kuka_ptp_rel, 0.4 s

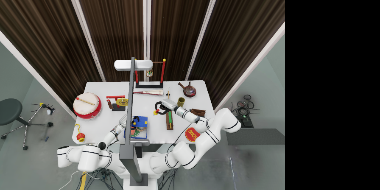R joints 49 -44 1 -113 -95 52 39, 339 -114 302, -33 80 -50, 86 47 19, 16, tips -8 97 112, -26 113 143, -23 74 84, -38 78 71, -54 82 61. L joints -8 -98 -25 -111 82 32 37, 297 33 158, -6 -70 -71, 86 -39 31, 50, tips -4 88 126, 11 128 151, 15 79 82, 32 81 74, 49 84 68. Camera -158 -37 1309, 53 2 -85, 1 -100 -2

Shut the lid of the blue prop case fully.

R: GRIP(0.0)
L: PTP_REL {A1 -0.34, A2 -5.72, A3 12.13, A4 23.04, A5 36.54, A6 22.51, A7 -25.90}
L: GRIP(51.9)
